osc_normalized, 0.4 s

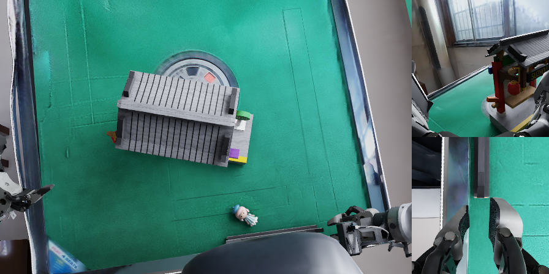R 146 -261 58, 0 71 -71, 100 1 0, 22. L 360 351 316, 55 -73 42, -75 -64 -13, 120. Camera 216 33 1147, 17 -2 -98, -13 -99 0

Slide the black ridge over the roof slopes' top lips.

[-0.003, 0.075, -0.080, 0.000, 0.000, 0.000, 0.66, 0.000, 0.000, 0.000, 0.000, 0.000, 0.000, -0.99]
